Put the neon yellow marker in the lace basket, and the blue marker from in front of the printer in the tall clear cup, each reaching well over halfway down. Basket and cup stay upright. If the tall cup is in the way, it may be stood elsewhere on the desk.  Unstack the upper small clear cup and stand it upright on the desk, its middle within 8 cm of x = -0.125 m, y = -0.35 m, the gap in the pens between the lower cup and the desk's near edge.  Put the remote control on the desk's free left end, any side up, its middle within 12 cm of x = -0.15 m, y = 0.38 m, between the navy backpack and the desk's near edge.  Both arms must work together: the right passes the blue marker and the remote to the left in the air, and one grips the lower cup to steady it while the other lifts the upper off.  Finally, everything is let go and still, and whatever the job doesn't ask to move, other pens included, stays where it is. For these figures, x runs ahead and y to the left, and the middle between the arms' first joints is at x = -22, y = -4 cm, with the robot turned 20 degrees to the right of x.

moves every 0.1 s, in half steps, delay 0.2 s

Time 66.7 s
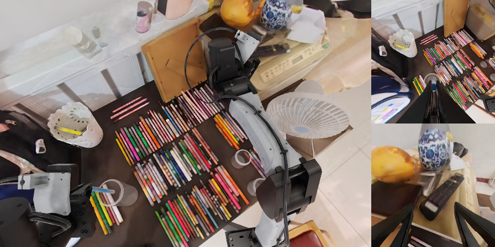C568 R552629366556530577581502441071 L449612262501574567600498500009

R503500497 L495500509
R503500497 L498500506
R503500497 L499500504
R501500496
R503500497
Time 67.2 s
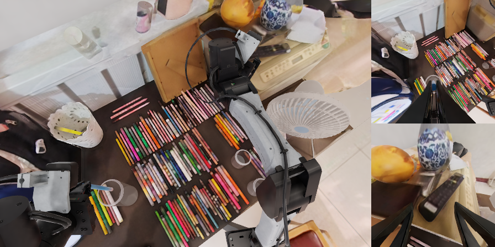C568 R552629366556530577581502441071 L448612263500574568600500500009

R501500496
R503500497
R501500496
R501500496
R501500496
R501500496
R501500496
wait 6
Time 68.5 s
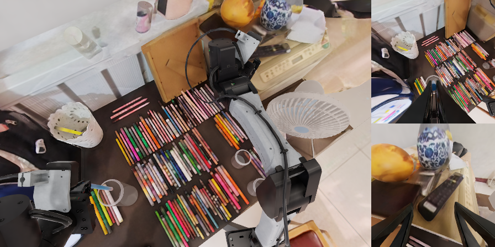C568 R552629365556530577581501441071 L448612263500574568600500500009

R503504503500500500505 L500520500
R509510507500502500505 L499542502
R513520512500502500509 L499570502
R516528517500500500506 L499576502501500498500
R512532518 L499554504
R507538521 L500554508506500500500
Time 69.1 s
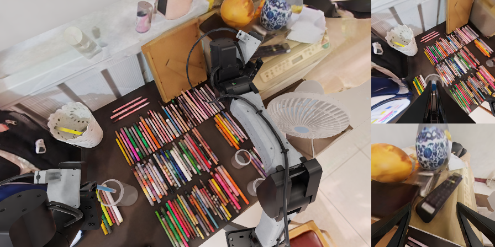C568 R554629366557530576580501440081 L448624263500577564600500500009

R502538523 L501558511508502500500
R498536522 L502556507506502500500
R499538525 L500552506506502500500
R499536525 L502544509509502498500
R497536524 L502544509506502500500
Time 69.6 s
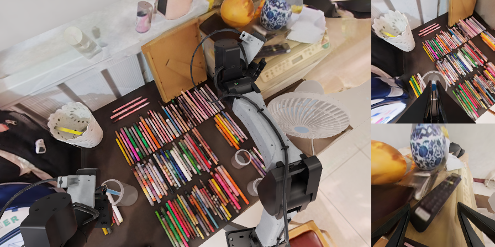C568 R557632367559529576579500439081 L448637263500577564600500500009

R497536520496496501500 L502538507
R495536517496496501500 L500528506
R494534515494496500500 L501526504
R494534513494496500500 L501520504
R494534513494496500500 L503516505
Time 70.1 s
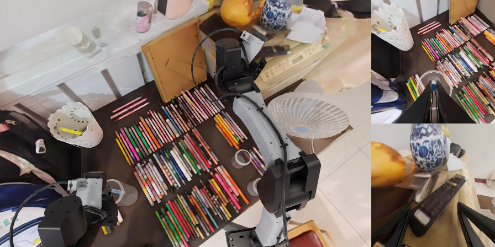C568 R558632369559528576579502439081 L448646263500575566600500500009

R494534513494496500500 L501512502
R494534513494496500500 L502514501
R494534513494496500500 L502518501
R494534513494496500500 L502518501
R495532511492496500500 L502516501
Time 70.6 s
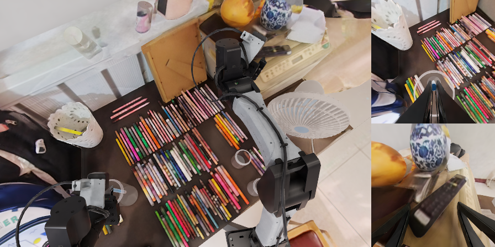C568 R558632369558528576579502439081 L448649263500574567600500500009

R496526505492496500500 L502508501
R499522502492496500500
R500520500492496500500
R500520500492498498500
R501520498492498498500
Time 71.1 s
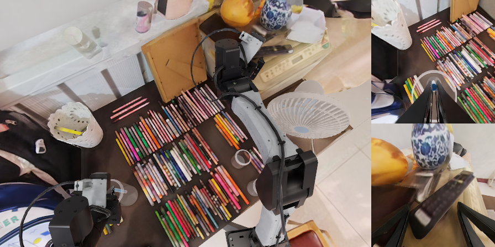C568 R557634370557528577580503440081 L448651264500574567600500500009

R501520498492498498500
R501520498492498498500
R501520498492498498500
R501520498492498498500
R501520498492498498500
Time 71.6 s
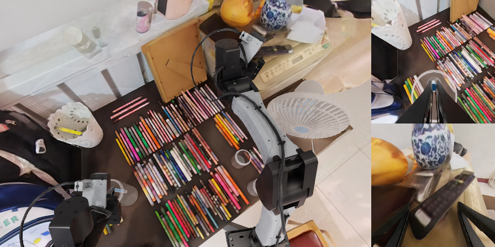C568 R557634370557528577580503440081 L448651264500574567600500500009

R501520498492498498500
R501518498492498498500
R499514496492500498500
R500512494492500498500
R501506488492500498500
R500502484492500498500
R500502479492500498500
R499500473492500498500
R499500473492500498500
R498496468492500498500
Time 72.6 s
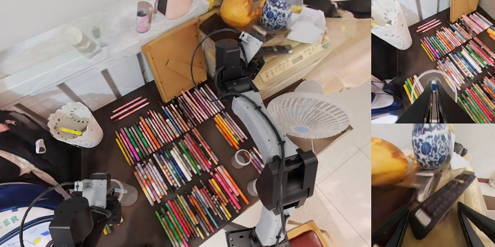C568 R557634370557528577580504440081 L448651264500574567600500500009

R497494466492500498500
R499496466492500498500
R499494473494500498500
R500494477494500498500
R497494481494500498500
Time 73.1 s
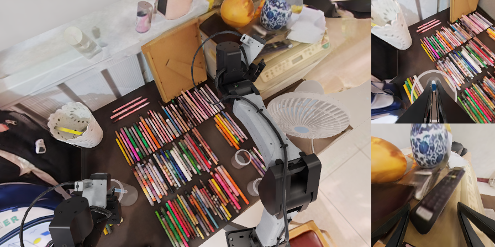C568 R557634368557528577580503440081 L448651264500574567600500500009

R497494481494500498500
R497494481494500498500
R497494481494500498500
R497494481494500498500
R497494481494500498500
R500492484
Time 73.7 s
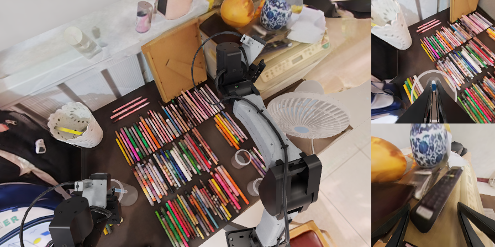C568 R557635367557530577580501440081 L448651264500574567600500500009

R501478490
R499480496
R499480498506502502500
R499480498506502502500
R499480498506502502500
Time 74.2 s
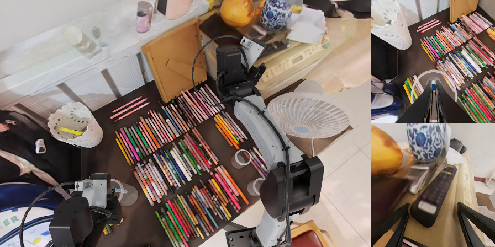C568 R558636365557532575580498440081 L448651264500574567600500500009

R498480499506502502500
R498480499506502502500
R498480499506502502500
R498480499506502500500
R498480499506502500500
R498480499506502500500
R498480499506502500500
R498480499506502500500
R500480500506500502500
R499480502506500502500
R499482502508500502500
R499482502508500502500
R500482506508506502500
R501482511508510502500
R506484514508518502495
R510490517510526503495
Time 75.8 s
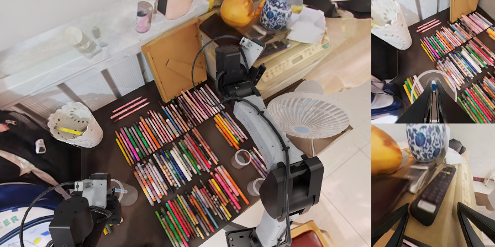C568 R558634365559532574579496438080 L448651264500574567600500500009

R513504504507526504494
R518512488507522504500
R514508485507516504500
R516500486510516503500
R516494486512514503500
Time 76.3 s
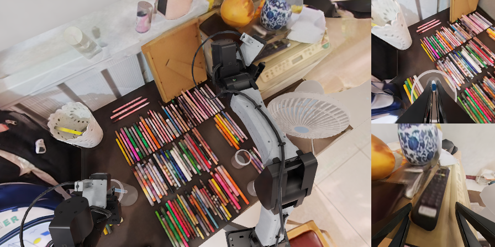C568 R560635364567533567572495431074 L448651264500574567600500500009

R517492484512514503500
R517490484512512503500
R519492491510510503495
R521494500508510502495
R521494506508508502500
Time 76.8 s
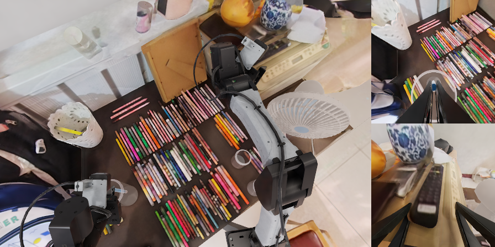C568 R561636362570532564569497427072 L448651264500574567600500500009

R515494506508508502500
R515494506508506502500
R515494506508506502500
R514494508508506502500
R514494508508506502500
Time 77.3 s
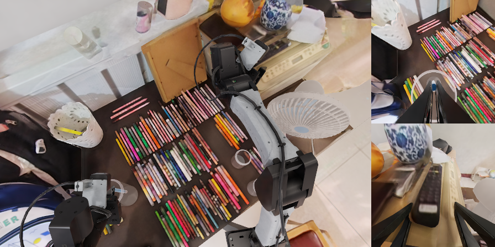C568 R561636361570532564568497427070 L448651264500574567600500500009

R514494508508506502500
R514494508508506502500
R514494508510506503500
R512494508510506503500
R506496508508504502500
R500496508508502502500
R500496508508502502500
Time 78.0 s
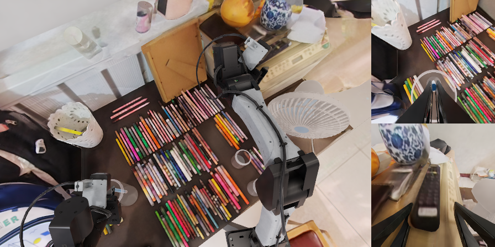C568 R563635361571532563567497426070 L448651264500574567600500500009

R500496508508502502500
R498496508508502502500
R500496508508502502500
R500496508508502502500
R500496508508502502500
R500496508508502502500
R500496508508502502500
R500496508508502502500
R498496508506502502500
R498498508
R497498503
hold
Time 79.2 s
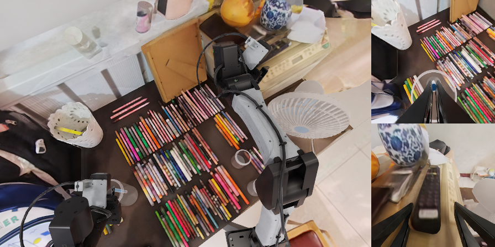C568 R563635362572531563566499425070 L448651264500574567600500500009

hold
R499502502 L498500499500500500515
R501502504 L500500500500500500515
R503506505502498501493 L500500500500500500510
R505510505500498500493
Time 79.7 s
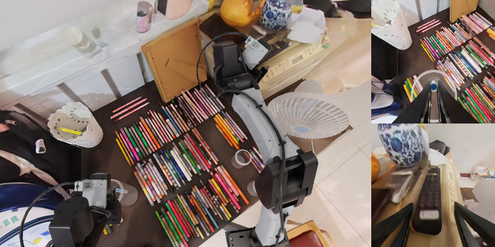C568 R564635362572531563566500425068 L448651264500574567600500499023

R503512505498498499482
R501514502496498499482
R498516499494498498482
R498516499494498498482
R498516499494498498482
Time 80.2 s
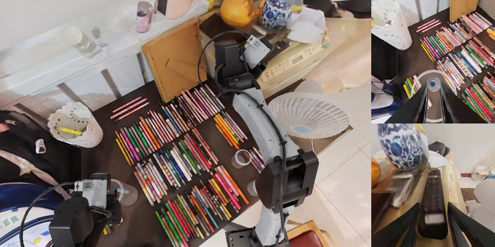C568 R564634363572529563565503424043 L448651264500574567600500499023

R498516499494498498482
R498516499494498498491
R498516499494498498491
R499504487494498498491 L500480500
R498490477494498498490 L500458500
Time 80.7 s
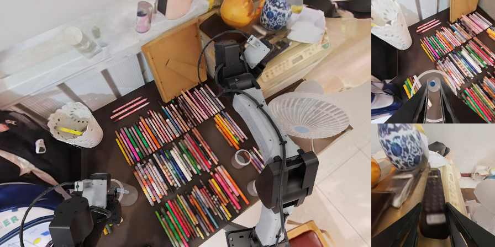C568 R564634363572529563565503424043 L448651264500574567600500499023

R498468456492496498490 L502430507498496493500
R495444436492496498490 L504412516495492488500
R479442417490494497490 L506436522491486481500
R458442412492492500490 L510470525486480475500
R443444407496490501490 L510496524481478472500
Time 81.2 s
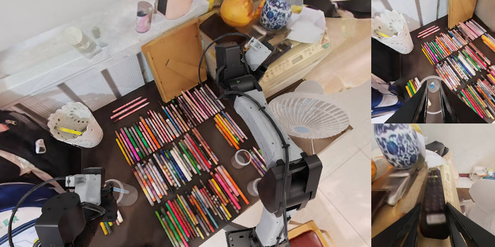C568 R563633357572532562566497425043 L449638268501574567600496503023

R462450429 L509498513486482477500
R468456429502496499490 L510492515489482478509
R467460424502496499490 L512492518490482476510
R460458414501494496490 L513488527490480475505
R466452426504494499490 L512490524491484479500
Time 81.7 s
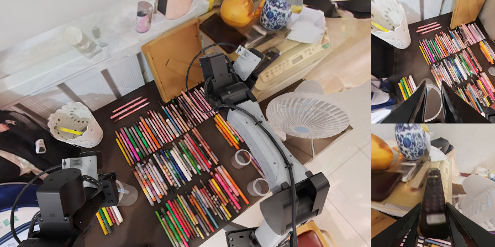C568 R552632345567536565572491431043 L450640273505580559598484515032

R465450426504492499490 L513494522489482478508
R468456422503492497490 L513494522487480478508
R461460415502490494490 L515496529486478475500
R472460428505492495490 L513498520489484478500
R470462429505488495490 L516500519487484478508
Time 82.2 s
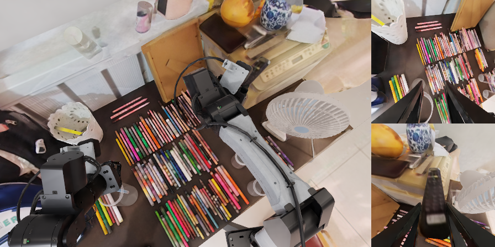C568 R542630335562537569577488438043 L451640278508583555593474526039

R470464427504484495490 L515496521487482478508
R462466421502480494490 L517496530486478475500
R470462438503484497490 L513498520489482480500
R469472441501480496490 L515502521486480477508
R467482441497476495490 L518502526482478474508
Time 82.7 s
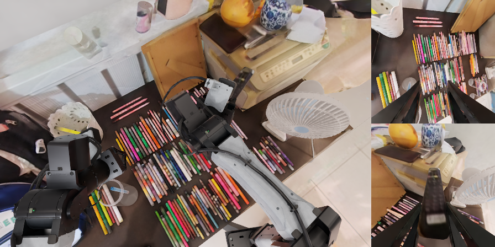C568 R531630323552538577585483451043 L453642284513586550586465538046

R466488443497476495490 L519502530484478475505
R451488443497466497490 L521506535481474472511
R445494445494460498490 L523508536478470469511
R460492458496468501490 L519502530482476474506
R450490463495464503490 L520504524482476476510
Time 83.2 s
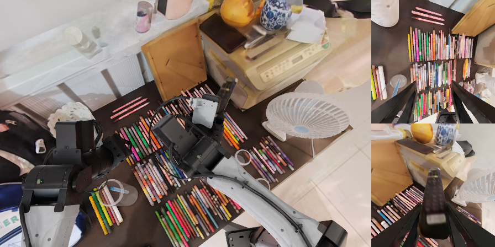C568 R522634314541540582591475467043 L456643291519588544574458552064

R442494463495460503490 L519504520482478476510
R433502457494450500490 L517502519485480479506
R425502456494446498490 L515504514486484484500
R426500461498444499490 L510502503489488489500
R423496464499444502490 L508498500492494492500
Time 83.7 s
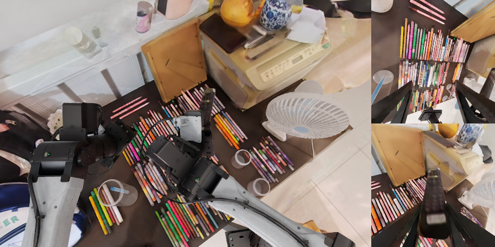C568 R511641305519546587595468497043 L459645297525588540561454564074

R422496466501442502490 L505498495493496494500
R420492467503440503490 L505498495493498496500
R418490467505440504490 L504500495494498498500
R416488466507438504490 L504500495494498498500
R414484466510438507490 L503500497494498498500
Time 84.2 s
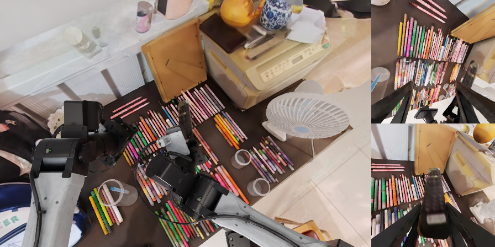C568 R499649299493550586587461530043 L459645297526588540559453566074

R415482464512438508490 L503500497494498498500
R433470473511454511490 L503500497
R435462474513456514490 L503500497
R440460477513460514490 L503500497
R443466474513460514490 L503500497
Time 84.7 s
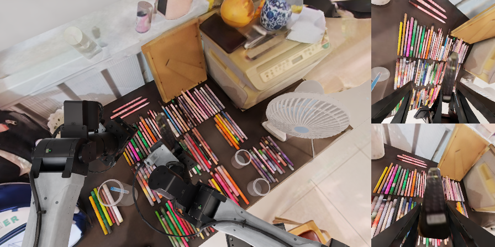C568 R490654294473551582575457551043 L459644297526588540558453566074

R453462476511468513490 L501502496
R454460479510470515490 L501502496
R457458482510474515490
R460462481510474515490
R462464481508476515490
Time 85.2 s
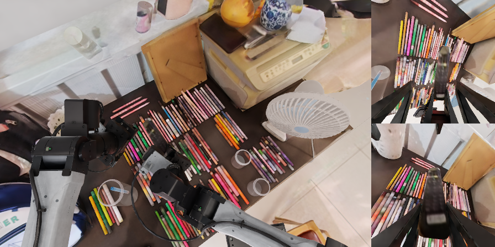C568 R484656291460550577564455562043 L460644296526589538558454567074

R466464482508478515490
R466464482508478515490
R466466482508478515490
R469464485506482514490
R472460488506486516490
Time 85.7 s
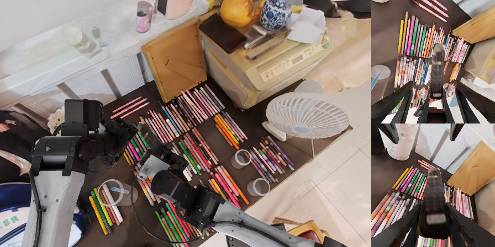C568 R481658290454550574558454567043 L460645296526589538558454568074

R476460489506488516490
R476460489506490516490
R478462490506492516490
R480462490506492514490
R481462493506492514490
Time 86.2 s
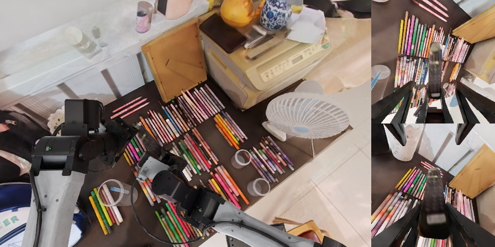C568 R480657289452549573557454568043 L460645296526589538558454568074

R481464493506492514490
R481464493504492514490
R483464493504494514490
R483464493504494514490
R483464493504494514490
R483464493504494514490
R483464493504494514490
R483464493504494514490
R487466494504494514490
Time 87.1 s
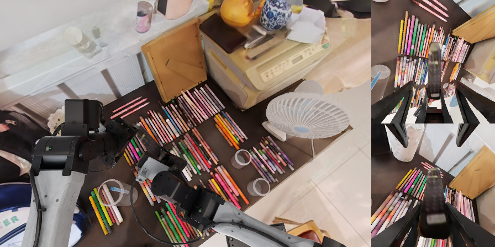C568 R479657289451548573556454569042 L460645296526589538558454568074

R490470497503496511490
R496476499504498507490
R498486499
R498490499
R500490500
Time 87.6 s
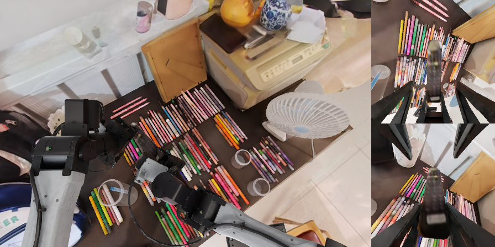C568 R478654288448545572557455569042 L460645296526589538558454568074

R500492500
R500492500
R500492500
R500492500
R502492501 L505512505
R502492501 L507526512502502501500
R502492501 L513544522
R502494501 L513560527502504501500
R502494501 L510552524
R500496500 L508544523
L506534522
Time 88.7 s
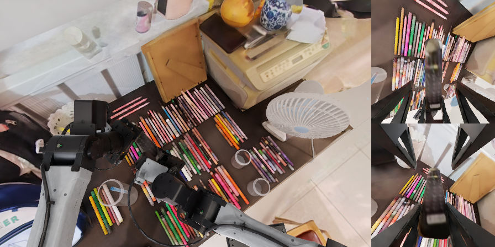C568 R478653288447544572557455569042 L462651299527589537559454566074

L507536519
L504534514
L503532511
L501528511
L499530510
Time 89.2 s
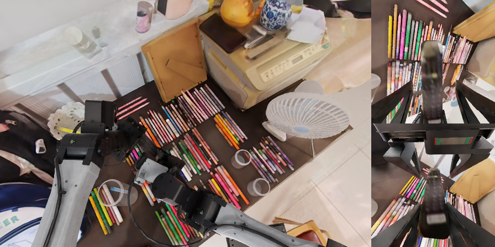C568 R478653288447544572557455569042 L464655302528588538559453565074

L500532508
L500532506
L501528504
L497522503
L496518501
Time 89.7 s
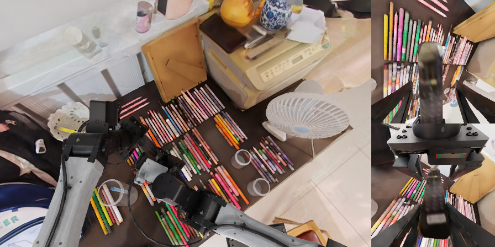C568 R478653288447544572557455569042 L465658303528588539559452565074

L494518500
L494518498
L494518498
L494518498
L494518498
L494518498
L494518498
L495516496
L495514496
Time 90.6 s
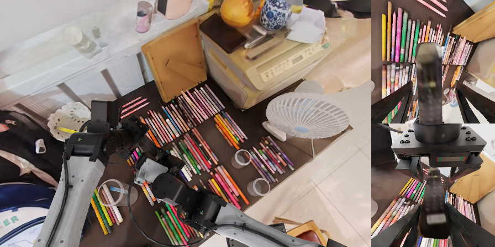C568 R478653288447544572557455569042 L465659304528588539559452565074

L494512498
L496512499
L496512499
L494512498
L495512496
L495512496
L495512496
L496512499
L496512499
L496508499
L496506499
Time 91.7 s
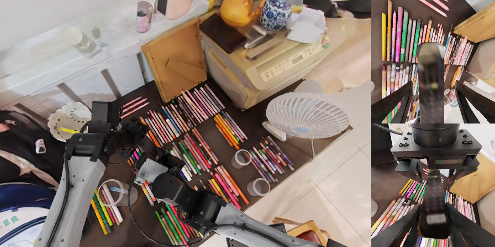C568 R478653288447544573557455569042 L465659304528588539559452565074

L494506498
L496506499
L496506499
L496508499499500502491
L496506499499500502491
L496506499499500502482
L496506499499500502482
L496506499499500502482
L496506499499500502482
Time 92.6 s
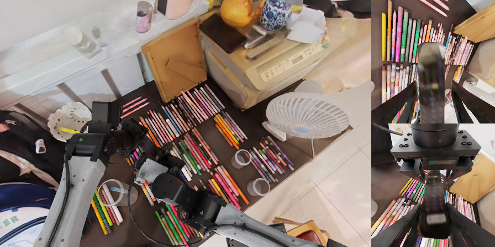C568 R478653288447544573557455569042 L465659304528588539559452565051

L496506499499500502482
L496506499499500502482
L496506499499500502491
L498506499499500502491
R499502498498498501529 L498506499499500502491
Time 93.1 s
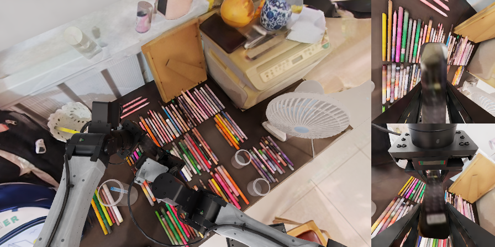C568 R478653289448544573558455568042 L465659304528588539559452565040

R498502499498498501529 L496506499
R499502498498498499519 L496504499
R501508498
R502512499
R502512499
